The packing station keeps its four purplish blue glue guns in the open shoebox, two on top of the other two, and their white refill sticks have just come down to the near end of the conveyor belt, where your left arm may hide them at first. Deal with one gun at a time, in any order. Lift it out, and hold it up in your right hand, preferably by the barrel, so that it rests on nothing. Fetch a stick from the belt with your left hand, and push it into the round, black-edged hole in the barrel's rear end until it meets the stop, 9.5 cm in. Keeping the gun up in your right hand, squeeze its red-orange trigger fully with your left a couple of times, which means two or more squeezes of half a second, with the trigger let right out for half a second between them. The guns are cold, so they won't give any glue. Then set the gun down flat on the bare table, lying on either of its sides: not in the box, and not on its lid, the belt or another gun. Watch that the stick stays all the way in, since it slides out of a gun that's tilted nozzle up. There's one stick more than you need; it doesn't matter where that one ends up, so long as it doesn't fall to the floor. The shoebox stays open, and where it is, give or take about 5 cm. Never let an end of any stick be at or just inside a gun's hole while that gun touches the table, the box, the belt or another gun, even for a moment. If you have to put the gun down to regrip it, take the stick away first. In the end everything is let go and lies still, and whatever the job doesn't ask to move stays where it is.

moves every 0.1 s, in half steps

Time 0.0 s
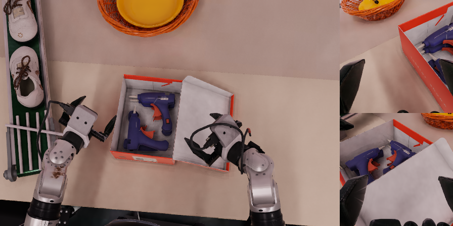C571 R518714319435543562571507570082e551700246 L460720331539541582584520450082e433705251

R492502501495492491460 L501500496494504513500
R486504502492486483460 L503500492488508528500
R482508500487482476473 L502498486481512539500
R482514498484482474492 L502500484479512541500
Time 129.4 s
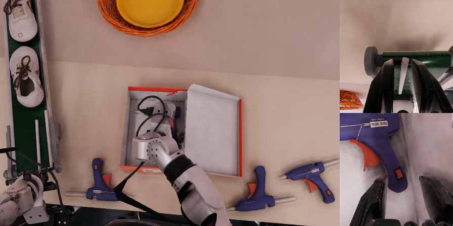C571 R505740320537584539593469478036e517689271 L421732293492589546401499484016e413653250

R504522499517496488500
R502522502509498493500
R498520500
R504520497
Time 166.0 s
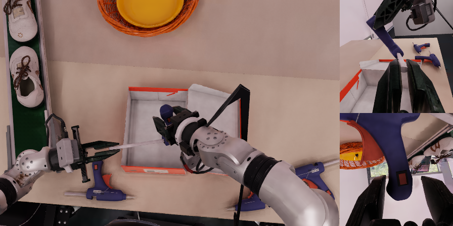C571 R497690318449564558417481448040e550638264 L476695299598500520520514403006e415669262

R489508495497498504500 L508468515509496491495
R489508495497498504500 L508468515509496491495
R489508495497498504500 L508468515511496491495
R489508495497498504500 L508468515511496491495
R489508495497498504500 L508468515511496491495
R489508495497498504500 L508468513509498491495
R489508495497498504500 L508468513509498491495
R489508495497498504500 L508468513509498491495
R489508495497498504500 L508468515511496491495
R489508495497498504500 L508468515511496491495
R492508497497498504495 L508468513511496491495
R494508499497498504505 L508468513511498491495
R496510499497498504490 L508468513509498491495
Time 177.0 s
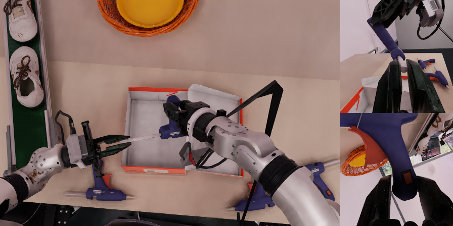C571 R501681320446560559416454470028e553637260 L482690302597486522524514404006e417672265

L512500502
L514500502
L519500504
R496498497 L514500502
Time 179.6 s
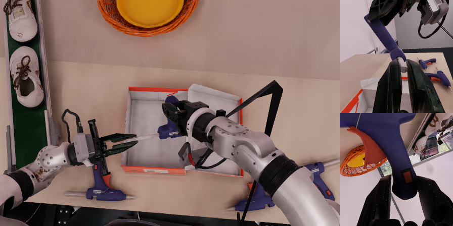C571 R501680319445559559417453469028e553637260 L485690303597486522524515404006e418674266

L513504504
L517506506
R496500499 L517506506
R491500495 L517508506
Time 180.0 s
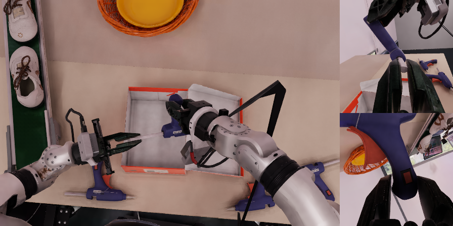C571 R503681320447560560416455471028e553637260 L487691304597486522524515404006e419675268

R489500493 L515508504
R489500493 L513508504
R491500495 L513506504
R496500497 L509506505
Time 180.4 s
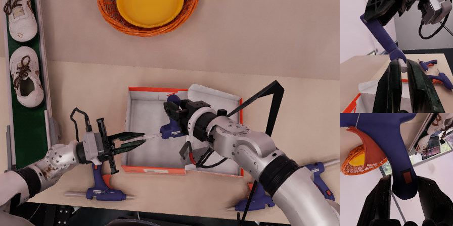C571 R501680320446560559416454470028e553637260 L489691304597486521523515404006e420676268

L506506503
L502504502
L502504502
L502504502
L502504502
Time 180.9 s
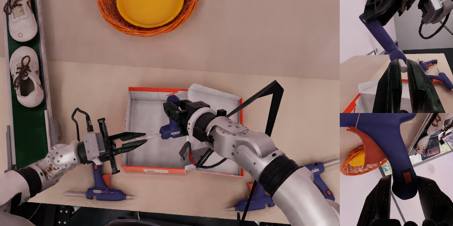C571 R501681320446560559416454470028e553637260 L490691304597486521523515404006e420676269

L500504502
L500504502
L500504502
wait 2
L500502502500500502520
L500502502500500502520
L500500500500502500514
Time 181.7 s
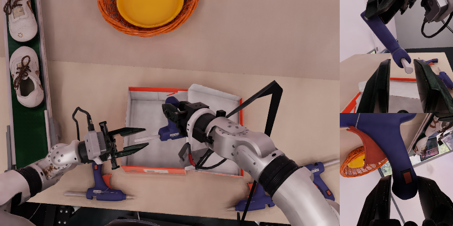C571 R501681319445560558417453469028e553637260 L490692305597487522524515404023e421676269

R505498505
R505498505
R503498504
R503498504
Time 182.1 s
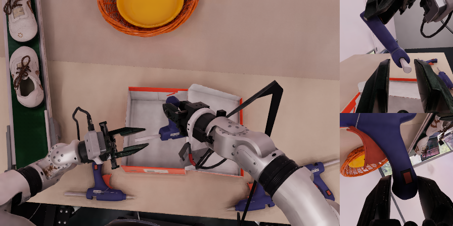C571 R501681319445560558417453470028e553637260 L490692304597487521523515404024e420676269

L471504492
L442508485
R502494498489504508490 L448506489506500497500
R505492491476510517490 L471500496511502494500
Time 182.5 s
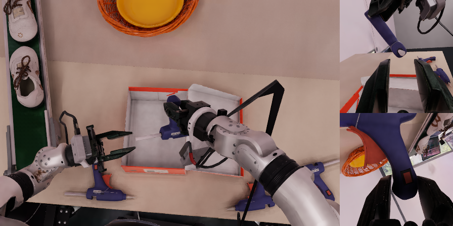C571 R502680320445561558417451472028e553637260 L483693303597485520523516404024e419676266

R504490487465512525490 L494498499513504492500
R504490483463514527490 L496498501513504494500
R506488485465514529490 L502498502513504494500
R504490483463514529490 L504496503513504494500
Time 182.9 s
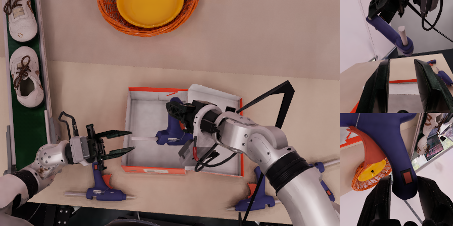C571 R503678317441563551424436490028e554637259 L483692303597479516520524405024e421679268

R508492487463514529490 L509496505513504494540
R508494487461514529490 L511492507513504494540
R508494485462512531490 L517490506515504494534
R508492487464512531490 L519488508515504492515
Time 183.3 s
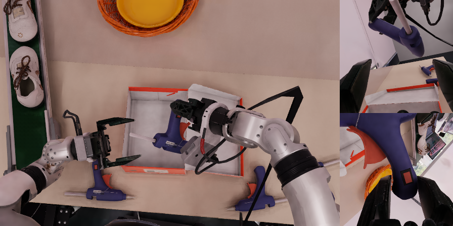C571 R504677316436563544433426508028e554638260 L485690303596475512519530406067e423681269

R510492487464512531490 L521488505515504494506
R508492487464514531490 L523486505515504494500
R510490487464514533490 L525484505515504494500
R509490489464512533490 L527484505513504494500
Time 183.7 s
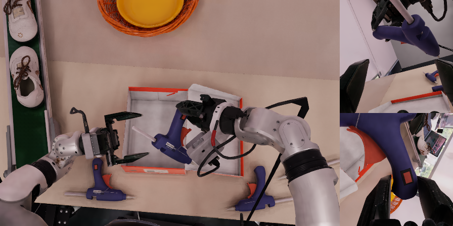C571 R506676314429560536449420532028e556640260 L490687305595468506519537409072e427684273

R511490491466512533490 L527482505513504494500
R509490491466512535490 L529482504515504494500
R511490491466512535490 L531480504515504494500
R511488491466512535490 L531480506515504494500
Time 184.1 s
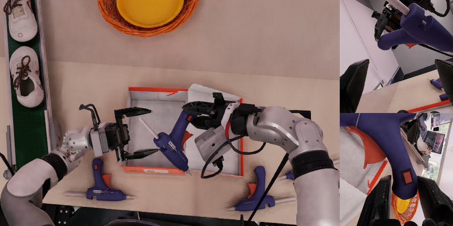C571 R509676313422554530466421551028e557643260 L495684306593463501518544412072e432685275

R513486492466510535490 L531480504514504496500
R513488494466510535490 L531480504513504494500
R516488496466510535490 L529480502515504494500
R514488496468510534490 L529478502515504494500
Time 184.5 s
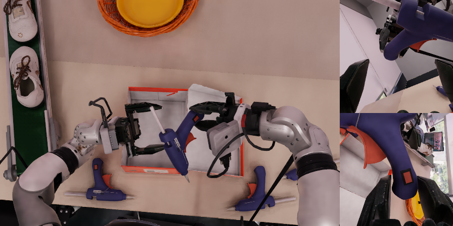C571 R511676312415546525482430569028e558646261 L501680307591459496519550415072e437686278

R516488496468510534490 L528478498515504494500
R516488498470510532490 L526480499515504494500e529510508
R510486501479508525490 L520488497512504496500
R510486501483508522490 L514490500510502497500
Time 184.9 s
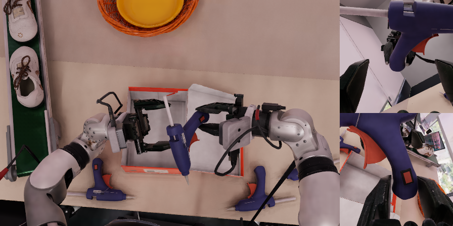C571 R514675311410537523496441580028e560649261 L504676307589456491520556419072e442688280

R512490498483506520490 L514492500508502499500
R512492498481506521490 L518490498508504497500
R506492499486504518490 L514492496508504499500
R510492501486506518490 L512492496508502497500
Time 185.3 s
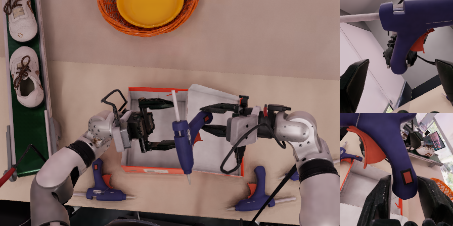C571 R515675311408531522503450586028e561651260 L507676306588455488519559421072e445688281

R512492500483506520490 L512490498507502495500
R516492500479508523490 L516488498509504495500
R510492503486506516490 L510492499508502497500
R506492501495504509490 L504494501
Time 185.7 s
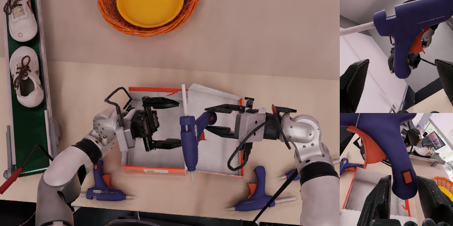C571 R518675311406526522510459591028e561653260 L508674306587453485520561424072e448688281

R500492500
R500494500
R500494500 L504498497
R500494500 L504498497
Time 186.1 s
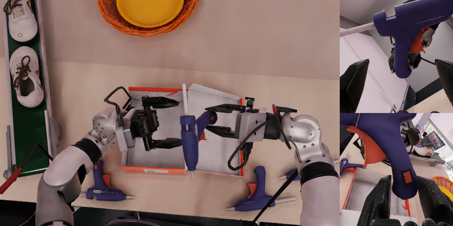C571 R518675311406525522510459591028e561653260 L508674306587453485520562424072e448688281

R500494500 L504500497
hold
hold
hold
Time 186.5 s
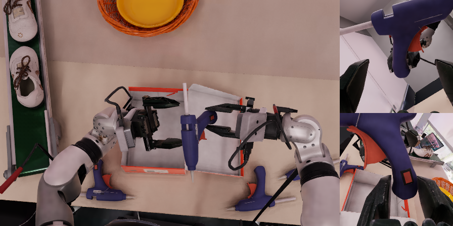C571 R518674311406524522511459591028e561653260 L509674306587453485520562424072e448688282

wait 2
L516492496498498500500
L528484494
L535484489498500500500
L531486492496498499500
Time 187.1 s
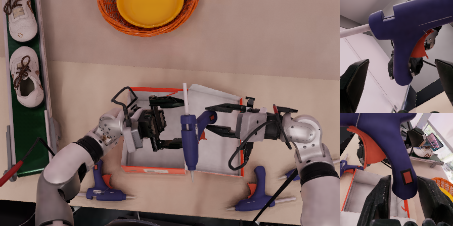C571 R518674311406524522511459591028e561653260 L513671306587453487522561424072e448686283

L525490493
L519492493
L512494498
L512494496
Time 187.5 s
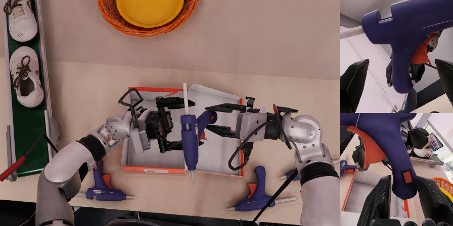C571 R518674311406524522511459591028e561653260 L516670305587453488522561424072e449685283

L512492496498500500500
L514490496
L514490496498498500500
L508494499498498498460
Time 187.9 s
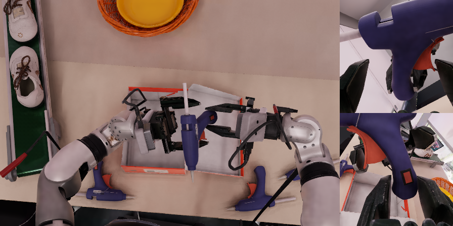C571 R518674311406524523511459591028e561653260 L518669304587453489522560423065e449685284

L504498497500500500460e499508496
L500496502498500498460
R500504498 L497492504497498496461
L500498500500500498472
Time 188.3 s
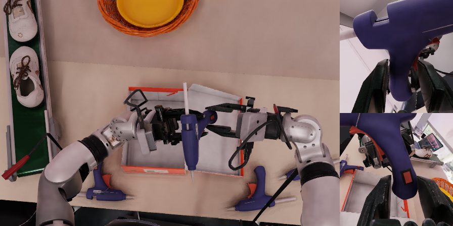C571 R518674311406524522511459591028e561652260 L519669304587453489523560423028e449686283

L498498500500500498473
L498498500500500498473
hold
hold
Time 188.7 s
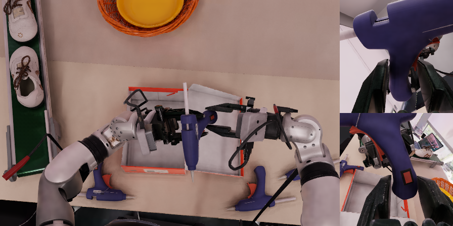C571 R518674311406524522511459591028e561652260 L519669304587453489523560423028e449686283

hold
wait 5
L500498500500500500540
L500498500500500500540
L500500500500500500538
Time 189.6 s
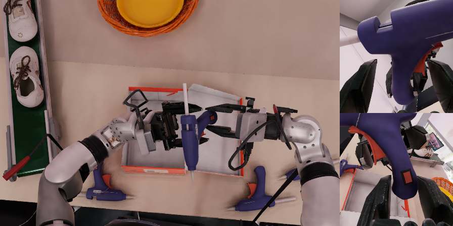C571 R518674311406524522511459591028e561653260 L518668304587451489523560423054e449686283

L502504502498500502518
L502504502
L502504502
hold
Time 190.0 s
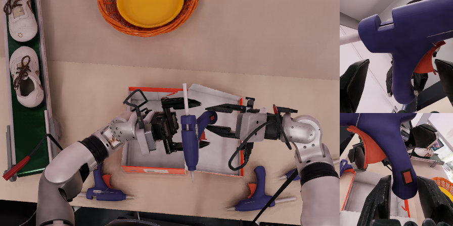C571 R518674311406524522511459591028e561653260 L518668304587452489523559423072e449686283

hold
hold
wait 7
L500500500500500500460
L500500500500500500460
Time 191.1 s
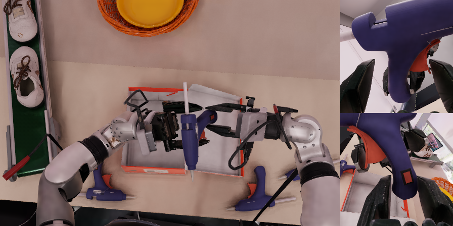C571 R518674311406524523512459590028e561653260 L519669304587452488522559423049e449686283

L498498502500498500460
R500504498 L499496504500498498461
L500498500502500500472
L500500500502500500473
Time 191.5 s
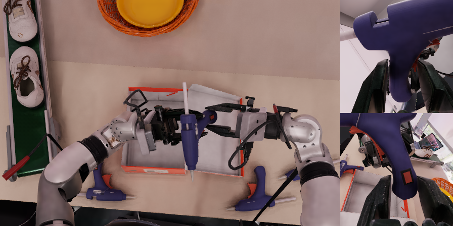C571 R518674311406524522511459591028e561653260 L519669304587452489523559423028e449686283

L500500500500500500473
hold
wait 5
L500498500500500500540
L500498500500500500540
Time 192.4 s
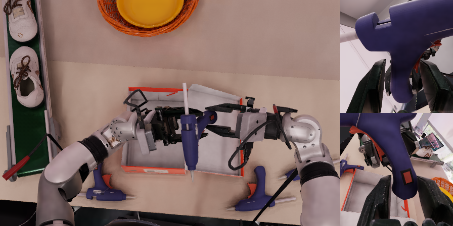C571 R518674311406524522511459591028e561653260 L519669304587452489523559423034e449686283

L500500500500500500538
L500502500500500500518
hold
hold
